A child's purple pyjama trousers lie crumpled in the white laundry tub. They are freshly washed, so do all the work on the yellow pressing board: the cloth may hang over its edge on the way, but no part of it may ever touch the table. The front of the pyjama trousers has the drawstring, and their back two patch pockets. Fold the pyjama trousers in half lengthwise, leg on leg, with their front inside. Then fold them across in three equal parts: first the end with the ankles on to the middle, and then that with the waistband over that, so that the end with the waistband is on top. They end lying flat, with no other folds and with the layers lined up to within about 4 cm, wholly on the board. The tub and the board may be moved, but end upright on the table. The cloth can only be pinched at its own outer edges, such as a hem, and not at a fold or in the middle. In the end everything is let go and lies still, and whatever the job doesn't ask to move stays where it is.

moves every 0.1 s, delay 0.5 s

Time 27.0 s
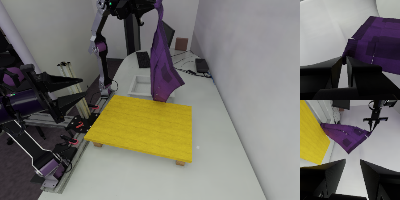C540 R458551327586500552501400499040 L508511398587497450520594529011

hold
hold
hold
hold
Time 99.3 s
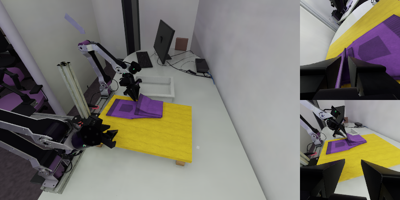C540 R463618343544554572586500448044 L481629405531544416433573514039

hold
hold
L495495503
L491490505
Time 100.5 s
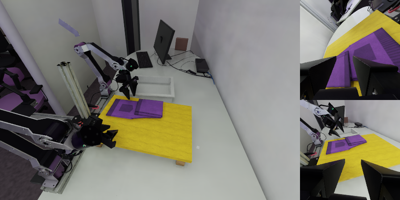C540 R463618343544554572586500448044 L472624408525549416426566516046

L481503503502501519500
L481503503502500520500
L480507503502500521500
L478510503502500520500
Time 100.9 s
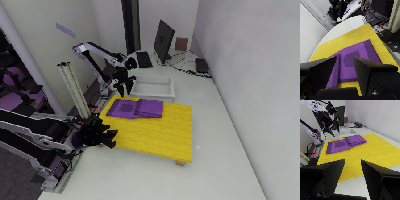C540 R463618343544554572586500448044 L463625409512555417412544517046

L475518504502500520500
L472524504502500519500
L476523504502500515500
L482517503501500511500
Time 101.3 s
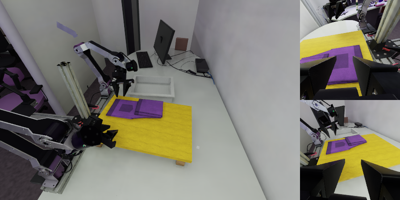C540 R463618343544554572586500448044 L455626410495558419404519519046

L490509501500500506500
L496504501
hold
hold
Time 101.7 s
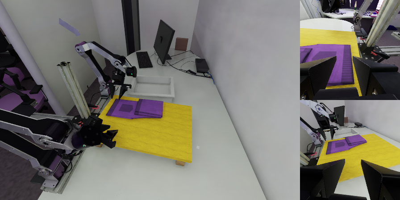C540 R463618343544554572586500448044 L447633411482557420402496519046

hold
hold
L497505500
L496510501
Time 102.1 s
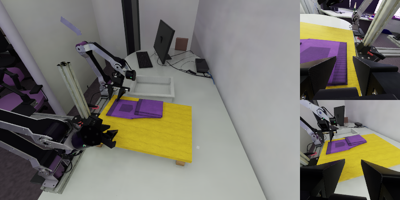C540 R463618343544554572586500448044 L444636411480557420402491519046

L497512501
L499510500
L500509500
L500508500
L500505500
L500503501
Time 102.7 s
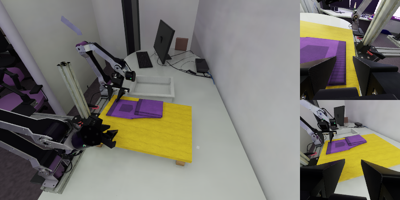C540 R463618343544554572586500448044 L443638412479556420402490519046

L499503501
L499503501
L499503501
L499503501
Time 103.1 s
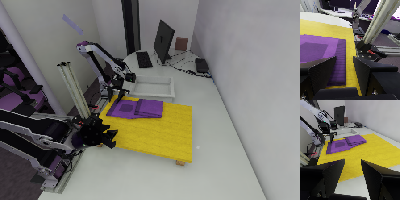C540 R463618343544554572586500448044 L443640411479556420402491519046

L499503501
L499503501
L499503501501500500460
L499503501501500500460
L498503501501500501468
L500503502502500499487
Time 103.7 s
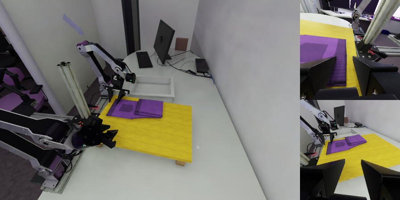C540 R463618343544554572586500448044 L443640411479555419402491519046

L501502501501500499489
L500502501501500500489
L500494501501500500489
L500486501
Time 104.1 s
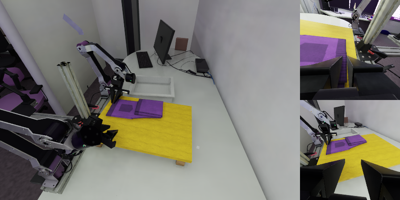C540 R463618343544554572586500448044 L443640411479555419402491519012

L507472498501500501490
L514461495499500503490
L518456494498500503490
L518457494499500504490
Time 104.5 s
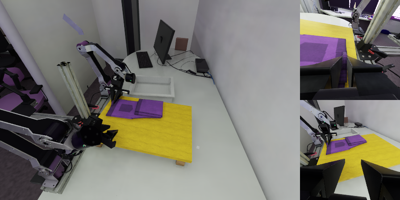C540 R463618343544554572586500448044 L443640412479556420402491519012

L519457494499499504490
L519456493498499504490
L513470495
L508484496
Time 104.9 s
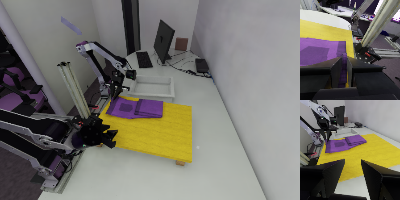C540 R463618343544554572586500448044 L445631412475558422403484519012

L503493498
L502494498
L502494498
L502494498
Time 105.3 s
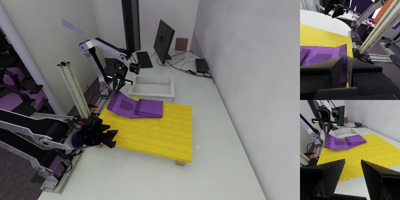C540 R463618343544554572586500448044 L450618410472557423404478518012

L501495498
L500497499
hold
hold
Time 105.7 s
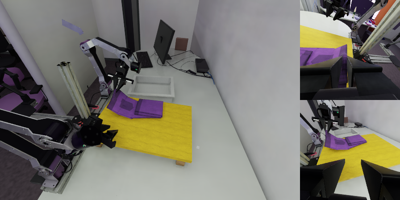C540 R463618343544554572586500448044 L450617410472556422404478518012

hold
L505496499
L509493498501500501490
L521487495501500504490
